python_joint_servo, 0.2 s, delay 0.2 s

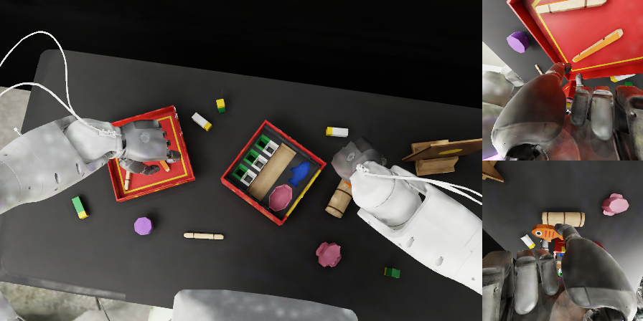R joints 88 -44 -18 95 -119 27 -12, 447 -176 105, 4 -38 -93, -90 -41 13, 29, tips -49 -76 196, -47 -114 197, -26 -77 96, -8 -80 90, 10 -87 79. L joints 110 -49 -62 81 -101 -27 29, 397 255 75, -9 -10 -99, 70 -71 0, 20, tips -45 81 192, -44 109 192, -25 79 99, -6 81 93, 14 87 84. Camera 257 46 1030, 19 3 -98, 18 -98 0
right.servo_j([1.540, -0.760, -0.311, 1.660, -2.071, 0.477, -0.209])
right.gripper.move(0.029)
right.move_thumb(-0.049, -0.076, 0.196)
right.move_index(-0.047, -0.114, 0.197)
right.move_middle(-0.026, -0.077, 0.096)
right.move_ring(-0.008, -0.080, 0.090)
right.move_little(0.010, -0.087, 0.079)
left.servo_j([1.927, -0.851, -1.087, 1.410, -1.756, -0.475, 0.498])
left.gripper.move(0.020)
left.move_thumb(-0.045, 0.081, 0.192)
left.move_index(-0.044, 0.109, 0.192)
left.move_middle(-0.025, 0.079, 0.099)
left.move_ring(-0.006, 0.081, 0.093)
left.move_little(0.014, 0.087, 0.084)

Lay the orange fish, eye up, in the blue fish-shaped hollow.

right.servo_j([1.424, -0.519, -0.131, 1.551, -2.050, 0.588, -0.179])
right.gripper.move(0.000)
left.gripper.move(0.022)
left.move_index(-0.044, 0.108, 0.192)
